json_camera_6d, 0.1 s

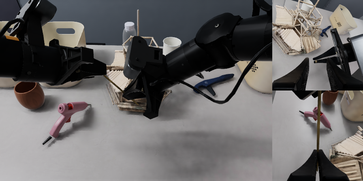R -16 7 417, -69 39 61, 9 -79 61, 2. L -82 -40 350, 65 2 76, 76 -9 -64, 30. Camera 463, 1 -71 -71
{"right": {"position": [-0.016, 0.007, 0.417], "rotation": [-0.715, -0.476, -0.513, 0.090, -0.790, 0.607], "gripper": 0.002}, "left": {"position": [-0.082, -0.040, 0.350], "rotation": [-0.060, -0.996, 0.072, 0.761, -0.092, -0.643], "gripper": 0.030}}

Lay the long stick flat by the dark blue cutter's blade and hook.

{"right": {"position": [0.004, -0.005, 0.411], "rotation": [-0.736, -0.445, -0.511, 0.071, -0.800, 0.595], "gripper": 0.000}, "left": {"position": [-0.105, -0.037, 0.325], "rotation": [-0.052, -0.995, 0.086, 0.763, -0.095, -0.640], "gripper": 0.031}}
